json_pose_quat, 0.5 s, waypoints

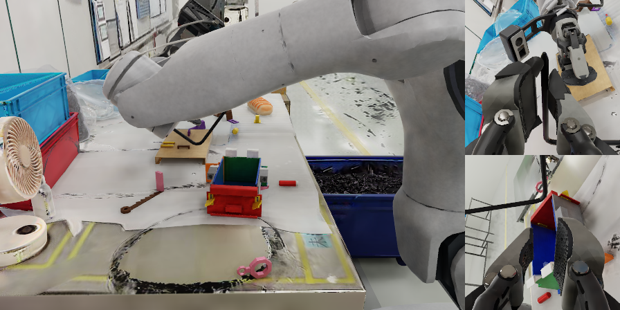R 523 -73 144, 5 98 -17, 50 -17 -85, 16. L 521 33 261, -9 -99 -5, -81 10 -58, 3. Camera 447 791 400, -2 -93 -38, -100 2 0
{"right": {"position": [0.523, -0.073, 0.144], "rotation": [0.619, -0.742, -0.180, -0.185], "gripper": 0.016}, "left": {"position": [0.521, 0.033, 0.261], "rotation": [0.342, 0.301, -0.660, 0.597], "gripper": 0.003}}

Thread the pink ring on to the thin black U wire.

{"right": {"position": [0.524, -0.073, 0.144], "gripper": 0.017}, "left": {"position": [0.536, 0.018, 0.266], "rotation": [0.379, 0.304, -0.602, 0.634], "gripper": 0.000}}
